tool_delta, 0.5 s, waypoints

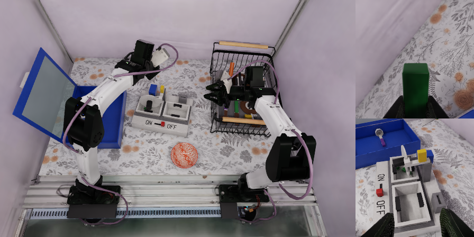R 152 689 517, -85 42 32, 36 1 93, 37. L -84 701 679, 18 61 77, 64 52 -56, 16. Camera 937, 3 87 50, 100 -4 0

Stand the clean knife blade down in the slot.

R501500500500500500501 L583510479519536473484
